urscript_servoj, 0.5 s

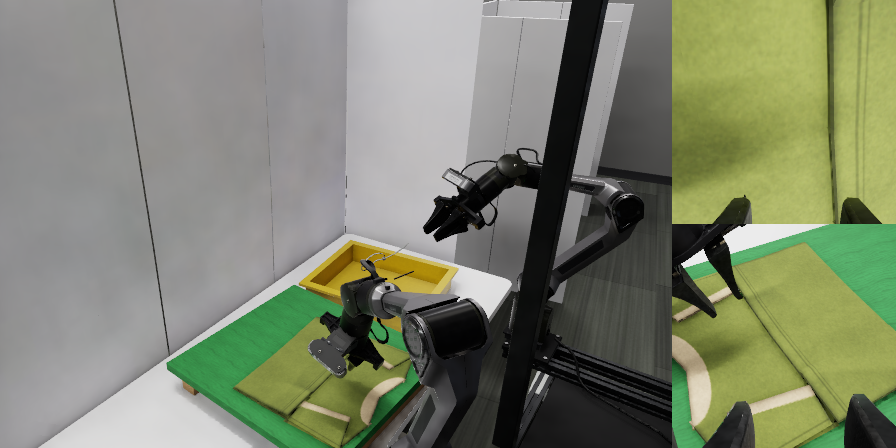R joints 22 51 -51 44 53 -55, 180 -110 347, 40 78 -48, 88 -47 -2, 30. L joints -33 72 -42 -2 41 -114, 230 158 159, 31 -24 -92, 94 -7 33, 29. Camera -238 874 866, 51 -74 -43, -82 -57 0
servoj([0.3884, 0.8870, -0.8882, 0.7763, 0.9176, -0.9619]) # right
rq_move(179) # right
servoj([-0.5823, 1.2488, -0.7376, -0.0362, 0.7226, -1.9963]) # left
rq_move(180) # left

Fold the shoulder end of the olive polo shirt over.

rq_move(177) # right
servoj([-0.6290, 1.3268, -0.8285, -0.1645, 0.9882, -1.9099]) # left
rq_move(178) # left
